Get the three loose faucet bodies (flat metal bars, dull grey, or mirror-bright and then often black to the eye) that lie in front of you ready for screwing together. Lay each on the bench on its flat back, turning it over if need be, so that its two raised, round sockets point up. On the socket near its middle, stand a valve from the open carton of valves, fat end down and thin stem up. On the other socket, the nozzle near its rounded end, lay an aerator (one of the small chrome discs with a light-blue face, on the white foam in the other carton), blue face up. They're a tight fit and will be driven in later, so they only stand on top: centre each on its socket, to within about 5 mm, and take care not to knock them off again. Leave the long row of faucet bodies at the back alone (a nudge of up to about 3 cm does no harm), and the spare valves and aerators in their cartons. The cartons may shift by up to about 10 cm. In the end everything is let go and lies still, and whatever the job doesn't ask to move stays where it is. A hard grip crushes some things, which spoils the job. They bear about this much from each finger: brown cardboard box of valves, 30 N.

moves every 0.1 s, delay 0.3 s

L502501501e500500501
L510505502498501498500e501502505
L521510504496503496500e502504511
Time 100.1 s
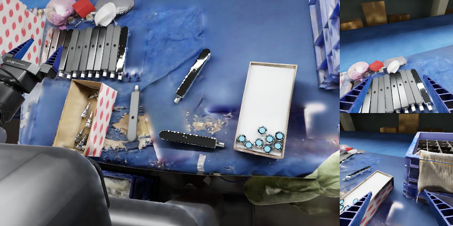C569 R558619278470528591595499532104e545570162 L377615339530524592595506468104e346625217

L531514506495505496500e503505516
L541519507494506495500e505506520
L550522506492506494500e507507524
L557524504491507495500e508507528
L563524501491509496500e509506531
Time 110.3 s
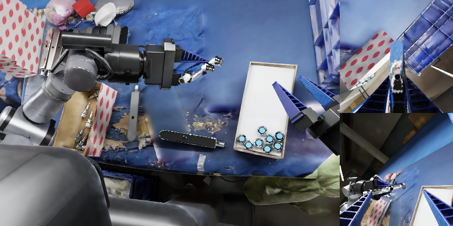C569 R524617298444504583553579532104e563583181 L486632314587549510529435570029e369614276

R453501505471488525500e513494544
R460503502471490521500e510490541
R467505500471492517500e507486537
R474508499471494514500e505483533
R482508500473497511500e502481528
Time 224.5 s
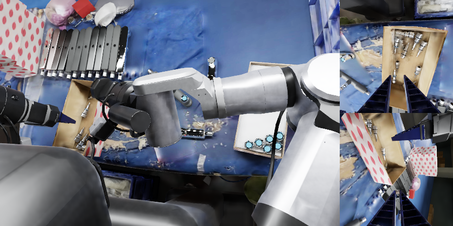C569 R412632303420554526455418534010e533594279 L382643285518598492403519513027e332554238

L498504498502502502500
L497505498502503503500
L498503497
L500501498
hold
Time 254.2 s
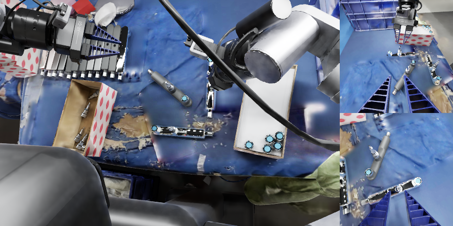C569 R485649319443579524539501592029e564588253 L432622329588547490490499401027e349581275

R503479499
R501491499
R500497500
hold
hold
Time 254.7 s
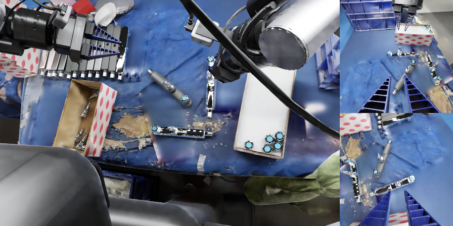C569 R489634317443579524539500592029e567580250 L432622329588547490490499401027e349581275

hold
hold
hold
hold
hold
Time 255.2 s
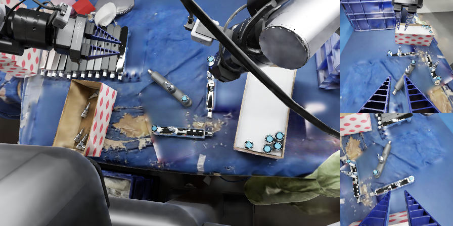C569 R489634317443579524539500592029e567580250 L432622329588547490490499401027e349581275

hold
hold
hold
hold
hold
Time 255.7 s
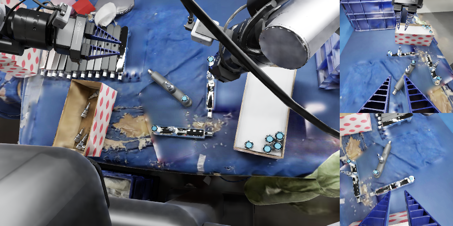C569 R489634317443579524539500592029e567580250 L432622329588547490490499401027e349581275

done
